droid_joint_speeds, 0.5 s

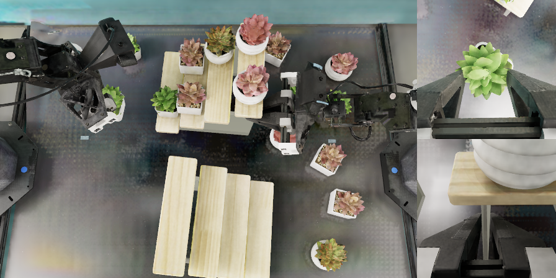R joints -21 0 59 -26 -39 14, 97 -77 125, 7 92 -38, 100 -7 1, 7. L joints 19 -22 41 4 54 -12, 108 201 167, 15 -24 -96, -87 -50 -1, 42. Camera -166 21 811, 29 -2 -96, 1 -100 2

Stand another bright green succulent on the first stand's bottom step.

[0.00, 0.00, 0.00, 0.00, 0.00, 0.00, 1.00, 0.22, 0.33, -0.33, -0.08, -0.01, 0.23, 1.00]
